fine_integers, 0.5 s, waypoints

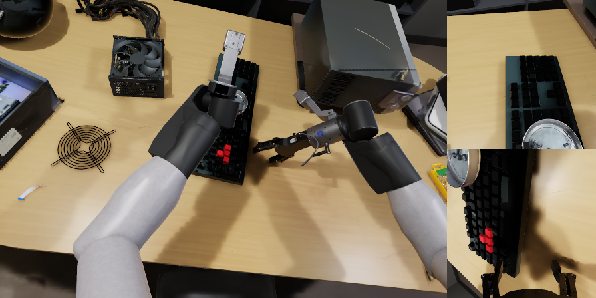R 455 -62 50, 1 62 -79, -10 -78 -62, 70. L 626 62 82, 63 -16 -76, -25 -97 0, 3. Camera 135 205 726, 44 -19 -88, -7 -98 18
45483,-6226,4960,-24714,1242,267,7040,62553,6176,8177,28435,-3554,10570,282

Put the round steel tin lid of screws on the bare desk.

45454,-5987,5033,-24638,1273,278,7040,59345,7200,9010,28682,-2720,10764,0
